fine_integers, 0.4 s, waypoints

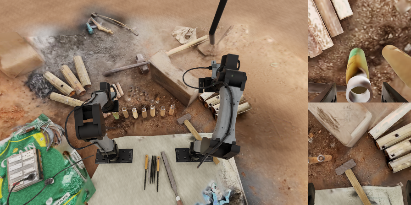R 268 -280 403, 45 -2 -89, -3 -100 0, 98. L 284 260 121, 12 -2 -99, 6 -100 2, 48. Camera -158 -1 1064, 46 0 -89, -2 -100 0
26779,-27955,40279,30463,-505,7197,9820,28370,25951,12104,31150,924,1944,4792

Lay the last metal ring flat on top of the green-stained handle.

26787,-27944,40308,30464,-531,7219,9820,29759,23911,17485,31184,938,2026,4928
